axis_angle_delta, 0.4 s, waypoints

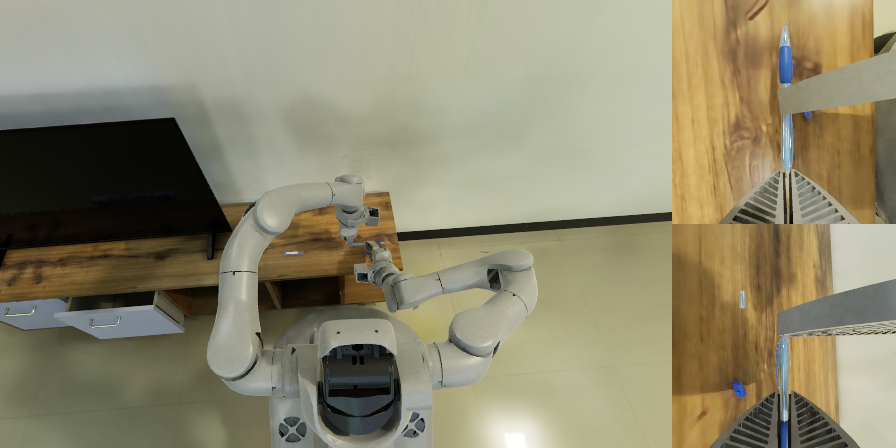R 499 -89 48, 81 17 -56, 56 0 83, 7. L 509 -19 51, 0 0 -100, -100 0 0, 3. Camera -138 27 1264, 52 0 -86, -4 -100 -2

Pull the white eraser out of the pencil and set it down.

right position: 0.0 0.0 0.0; rotation: 0.11 0.71 -0.69 0.2; gripper: 0.1
left position: 0.0 0.0 -0.1; rotation: -0.76 -0.50 0.41 0.3; gripper: 0.0
